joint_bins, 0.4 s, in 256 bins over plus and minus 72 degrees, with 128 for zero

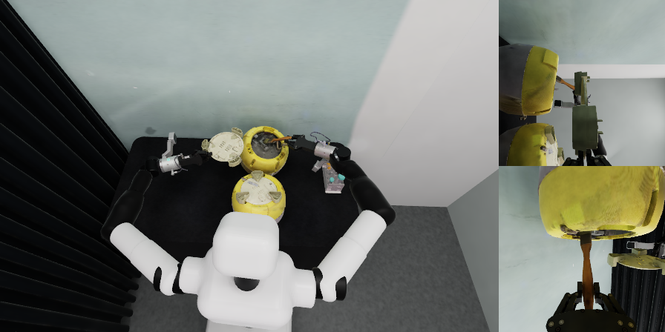R joints 92 38 -120 -53 -81 16 -49, 643 -150 277, 47 86 -20, -88 47 -4, 18. L joints -65 57 78 -58 -142 66 -37, 540 183 288, 27 -96 5, -1 5 100, 4. Camera -179 -13 1346, 53 2 -85, 4 -100 0

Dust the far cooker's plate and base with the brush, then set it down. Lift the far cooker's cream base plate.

133 132 125 125 119 131 112 0 128 128 128 128 128 128 128 0
